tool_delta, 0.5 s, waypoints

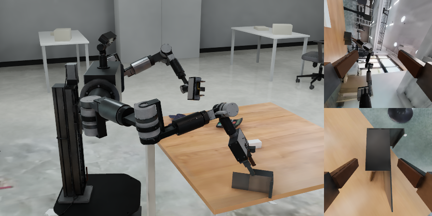R 388 753 1316, 52 84 -14, -27 0 -96, 73. L 241 597 1976, 34 -29 -89, 7 -94 33, 74. Base. Head -14 36. Camera 851, 0 34 94, 100 0 0

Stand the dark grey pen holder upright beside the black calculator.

R508502538500500500501 B500500500 E501500
